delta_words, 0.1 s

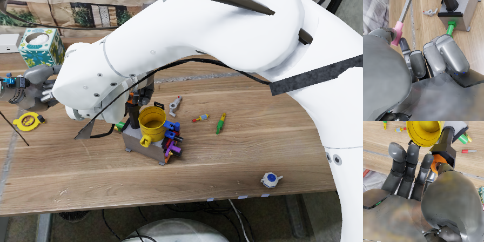R -135 626 491, -41 87 29, 47 -7 88, 3, tips -77 157 227, -76 170 225, -92 134 186, -105 129 163, -107 127 139. L -288 606 547, 92 13 36, -15 99 4, 9, tips -66 152 215, -67 174 217, -36 153 135, -15 153 131, 1 157 123. Camera 876, 0 84 55, 100 0 0

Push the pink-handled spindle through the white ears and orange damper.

R right 0 close 3t500500500i500500500r500500500 L right 5 down 19 away 4 tipnear 8 cw 2 tipright 1 close 9t500499500i500500500m500500500l500500500
